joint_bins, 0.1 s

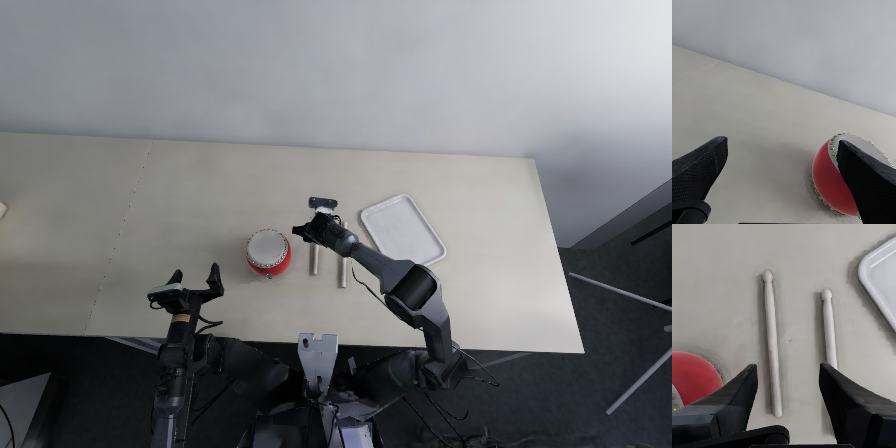R joints 51 116 -90 -17 56 62, 335 10 120, 37 2 -93, -4 -100 -3, 52. L joints 3 1 0 5 21 -18, 176 324 182, 96 10 -26, 16 -96 22, 95. Camera -120 -38 1068, 46 1 -89, 6 -100 1

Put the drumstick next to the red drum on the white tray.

130 133 126 127 127 131 139 128 128 128 128 128 128 255
